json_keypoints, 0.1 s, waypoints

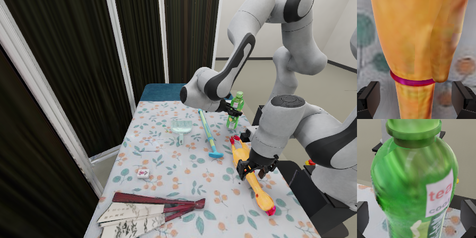R 315 -90 121, -83 -35 -42, -39 92 0, 85. L 318 248 35, 0 0 -100, -99 -15 0, 66. Camera 580 596 550, 4 -81 -59, -100 -5 0
{"right": {"points": [414.6, -47.5, 171.5, 335.0, -138.2, 120.6, 294.1, -41.4, 120.5]}, "left": {"points": [318.4, 247.9, 154.9, 275.7, 241.5, 34.9, 360.7, 254.8, 34.8]}}

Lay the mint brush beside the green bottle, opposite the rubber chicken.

{"right": {"points": [448.3, -32.3, 188.9, 369.7, -123.5, 137.4, 328.0, -27.2, 137.4]}, "left": {"points": [317.8, 248.7, 200.1, 274.9, 242.3, 80.1, 360.4, 255.5, 80.0]}}
